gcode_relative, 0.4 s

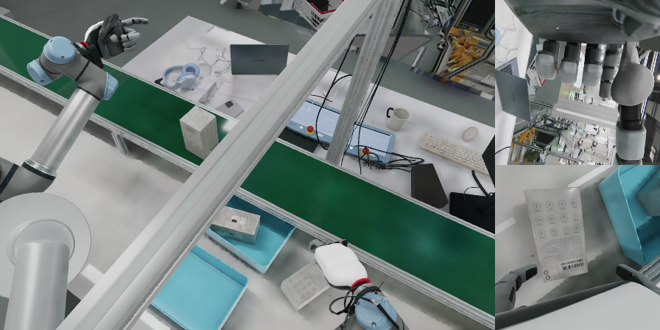R 478 -83 167, 1 30 -95, 47 84 27, 106, tips -28 55 215, -30 183 214, -33 93 138, -54 91 136, -77 93 132. L 718 821 540, 57 -79 22, 82 53 -21, 106, tips 5 64 206, 3 192 204, 21 107 130, 41 110 127, 63 116 119. Camera 19 -113 1278, 48 33 -82, 56 -83 0

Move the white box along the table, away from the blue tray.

T1 G91 G1 X-10.8 Y-1.9 Z-7.5 A-2.1 B-1.2 C1.4 S106.0
